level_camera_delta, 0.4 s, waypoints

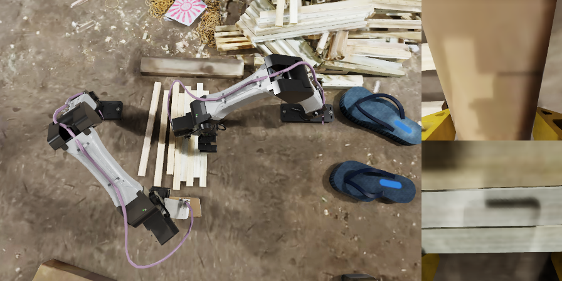R 8 859 217, 11 99 -1, 3 1 100, 94. L -156 818 -33, 1 100 -1, -10 0 -100, 57. Camera 873, 1 97 22, 100 -1 0

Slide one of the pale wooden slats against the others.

R456496504500501512500 L504520505501500500460
